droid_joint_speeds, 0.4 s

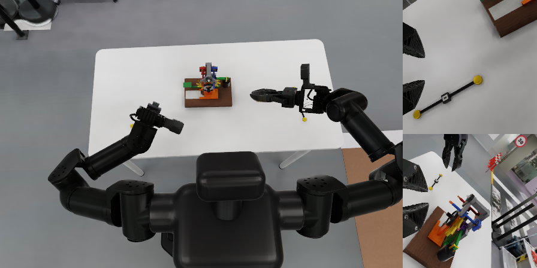R joints -38 -72 45 -105 -91 34 33, 456 -152 242, 28 89 -35, 67 -44 -59, 17. L joints -29 62 -53 -131 -59 38 -82, 436 272 126, 44 14 -89, -84 42 -35, 34. Camera -24 57 1250, 30 0 -95, -2 -100 -1

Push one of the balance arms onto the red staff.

[0.00, 0.00, 0.00, 0.00, 0.00, 0.00, 0.00, 0.82, -0.04, -0.17, 0.18, 0.29, 0.39, 0.24, -0.21, 0.64]
